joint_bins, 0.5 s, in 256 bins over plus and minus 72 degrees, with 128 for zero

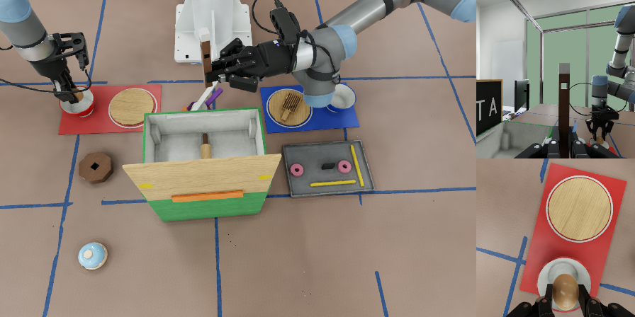R joints 29 -97 119 -72 108 -37, 296 -396 80, 0 -1 -100, 97 25 0, 40. L joints -27 -124 -79 -202 -94 -17, 413 -6 298, 25 -97 0, -97 -25 0, 16. Camera 844 2 810, -41 7 -91, 6 100 4

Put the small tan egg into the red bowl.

127 129 126 130 127 129 155 128 128 128 128 128 128 0
